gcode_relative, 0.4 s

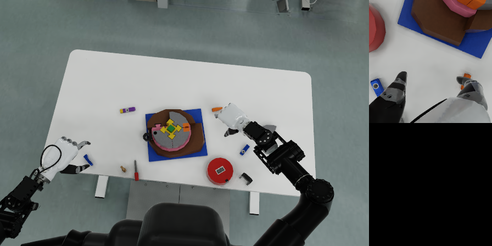R 486 -164 86, 1 15 -99, 83 55 9, 70, tips 22 111 191, 24 195 201, -4 127 155, -24 136 149, -45 144 144. L 296 329 180, 26 -64 -72, 94 -1 35, 68, tips 1 92 201, 0 189 213, 23 124 157, 41 135 149, 59 146 140. Camera 66 -23 1223, 34 1 -94, 9 -100 2

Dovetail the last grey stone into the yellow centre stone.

T1 G91 G1 X7.9 Y-106.7 Z-12.4 A1.2 B4.4 C-10.8 S72.2
T2 G91 G1 X0.0 Y0.0 Z0.0 A0.0 B0.0 C0.0 S71.0
